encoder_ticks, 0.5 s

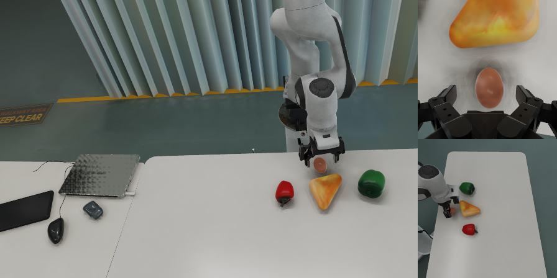R joints -25 11 23 -155 -12 165 -42, 404 10 35, 1 1 -100, 11 -99 -1, 85. Camera 1228 -120 1028, -69 -20 -70, -7 98 -20
1769,2168,2306,283,1909,3925,1573,85

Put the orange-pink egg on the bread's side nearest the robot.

1774,1835,2354,255,2203,3641,1355,85
